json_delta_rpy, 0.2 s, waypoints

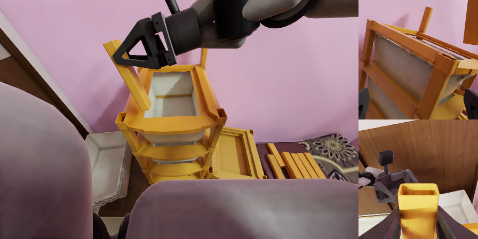R 306 159 636, -7 96 -28, 98 2 -18, 32. L 239 333 475, 73 -67 14, -67 -68 29, 89. Base. Camera 64 59 721, 69 1 -72, 0 -100 -1

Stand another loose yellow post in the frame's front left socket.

{"right": {"position": {"x": -8.5, "y": 24.6, "z": -3.3}, "rotation": {"roll": 0.3, "pitch": -0.3, "yaw": 1.9}, "grip": 0.24}, "left": {"position": {"x": -0.1, "y": 0.2, "z": 0.0}, "grip": 1.00}}
